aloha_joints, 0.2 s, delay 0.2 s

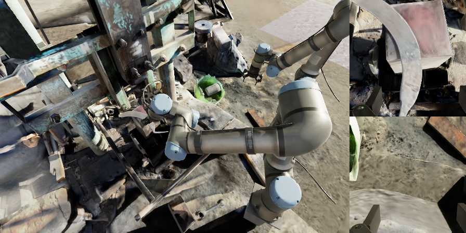R joints -88 -91 -146 -33 90 91, 323 -480 223, 0 -1 -100, -100 -1 0, 87. L joints -73 -103 -99 -48 68 35, 675 324 459, 40 -27 -87, -41 -91 9, 88. Camera 277 800 1262, 30 -54 -79, -87 -48 0
[-1.274, -1.796, -1.729, -0.846, 1.187, 0.613, 1.00, -1.535, -1.582, -2.555, -0.570, 1.565, 1.581, 0.99]

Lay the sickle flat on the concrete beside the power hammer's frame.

[-1.318, -1.918, -1.651, -0.862, 1.228, 0.613, 1.00, -1.535, -1.582, -2.555, -0.570, 1.565, 1.582, 1.00]
